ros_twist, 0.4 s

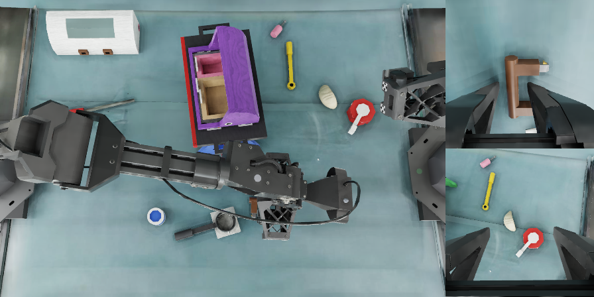R 98 -269 272, 69 14 -71, 18 -98 -2, 65. L -55 -92 17, 0 0 -100, -100 3 0, 28. Camera -155 2 783, 26 0 -97, 1 -100 0

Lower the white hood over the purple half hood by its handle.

right_twist: {linear: {x: 0.000, y: 0.002, z: 0.001}, angular: {x: 0.00, y: 0.00, z: 0.00}}
right_gripper: {position: 0.065}
left_twist: {linear: {x: 0.001, y: 0.001, z: 0.000}, angular: {x: -0.01, y: -0.01, z: 0.02}}
left_gripper: {position: 0.030}
